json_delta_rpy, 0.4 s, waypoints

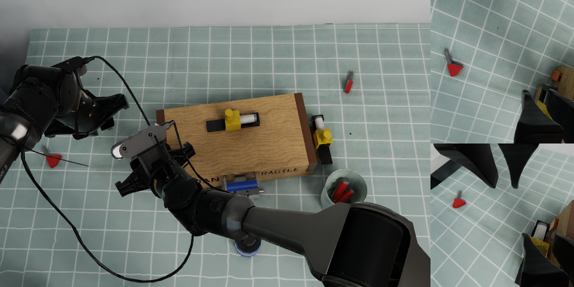R 298 154 87, 63 45 -63, 56 -83 -3, 27. L 339 229 120, 21 -5 -98, 32 -94 11, 22. Camera 3 0 849, 38 3 -93, 0 -100 -3

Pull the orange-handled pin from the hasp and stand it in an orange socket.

{"right": {"position": {"x": -22.0, "y": -42.8, "z": 34.7}, "rotation": {"roll": -1.8, "pitch": 0.6, "yaw": 0.6}}, "left": {"position": {"x": 2.7, "y": -2.7, "z": 0.2}, "rotation": {"roll": 2.4, "pitch": -3.0, "yaw": -4.1}, "grip": 0.28}}
